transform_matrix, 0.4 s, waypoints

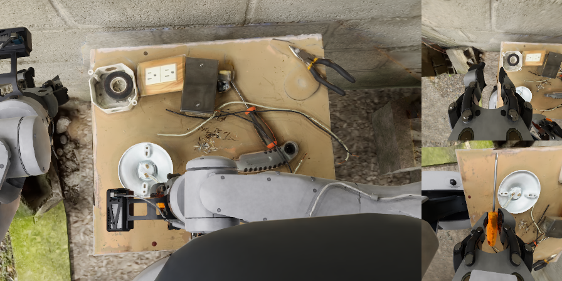R 237 120 86, 1 36 -93, 100 0 1, 19. L 440 307 185, 58 5 -82, 9 -100 0, 27. Camera 192 38 1065, 16 -1 -99, -4 -100 0
right matrix: 0.001 1.000 0.009 0.237 0.932 -0.005 0.361 0.120 0.361 0.008 -0.932 0.086; gripper: 0.019
left matrix: 0.813 0.089 0.575 0.440 0.074 -0.996 0.048 0.307 0.577 0.003 -0.817 0.185; gripper: 0.027

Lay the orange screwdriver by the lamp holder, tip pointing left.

right matrix: -0.049 0.999 -0.017 0.215 0.919 0.052 0.391 0.159 0.392 0.003 -0.920 0.055; gripper: 0.012
left matrix: 0.813 0.088 0.575 0.440 0.074 -0.996 0.049 0.307 0.577 0.003 -0.817 0.185
